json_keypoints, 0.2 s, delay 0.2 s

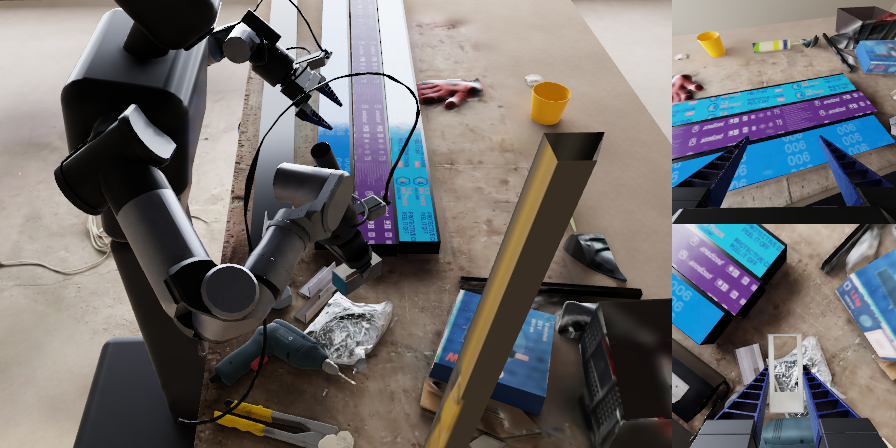R 372 -138 116, 33 25 -91, 61 -79 0, 43. L 340 321 175, 78 -22 -58, -26 -96 1, 103. Camera 301 -974 1044, 2 72 -69, 100 -3 0
{"right": {"points": [332.7, -168.3, 225.0, 352.7, -113.4, 115.6, 390.8, -163.3, 115.6]}, "left": {"points": [245.9, 347.4, 244.5, 323.6, 261.8, 174.9, 356.2, 380.9, 174.2]}}

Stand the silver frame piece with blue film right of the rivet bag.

{"right": {"points": [343.5, -274.1, 221.0, 382.2, -235.8, 111.4, 397.7, -281.4, 111.5]}}
